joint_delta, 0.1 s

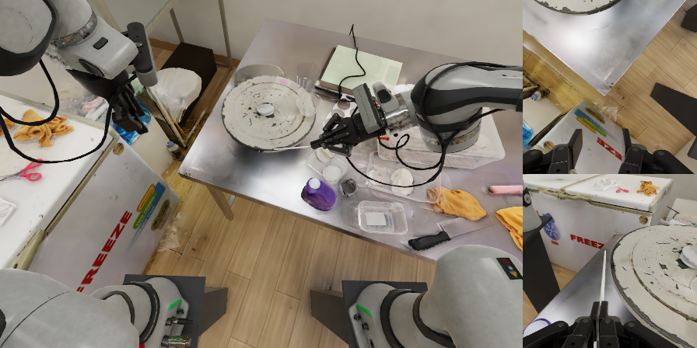R joints 93 -53 -99 -146 6 141 -108, 422 -127 148, -10 84 -53, 99 13 2, 5. L joints -20 -31 16 -145 11 115 58, 388 294 290, 2 1 -100, -93 -36 -2, 47. Camera 74 9 701, 42 2 -91, 3 -100 -1

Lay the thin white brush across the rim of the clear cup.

R465534577548496413560495 L500500500500500500500499
